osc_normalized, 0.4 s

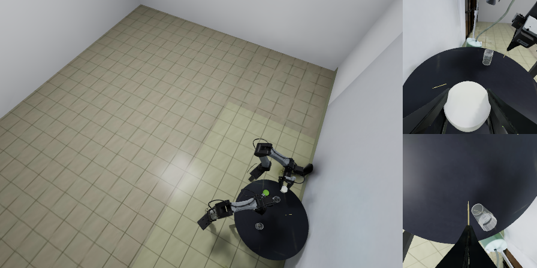R 212 -12 537, 33 6 -94, 93 12 34, 0. L 228 246 576, 51 -81 -29, -84 -54 2, 48. Camera 40 -434 2056, -36 30 -88, 65 76 0

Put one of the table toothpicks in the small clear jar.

[0.155, -0.135, 0.112, -0.392, -0.126, 0.166, 1.00, 0.000, 0.000, 0.000, 0.000, 0.000, 0.000, 0.25]
